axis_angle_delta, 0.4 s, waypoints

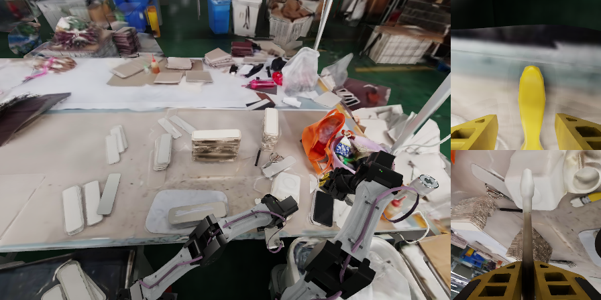R 365 -371 287, 55 28 -78, -78 49 -38, 9. L 311 -211 19, 23 -6 -97, -21 97 -12, 43. Camera -56 -38 879, 68 3 -73, 7 -100 2

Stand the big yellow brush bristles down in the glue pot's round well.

right rotation: -0.72 -0.60 0.35 0.1; gripper: 0.0
left position: 0.1 0.2 -1.1; rotation: 0.82 0.58 0.00 0.8; gripper: 0.0
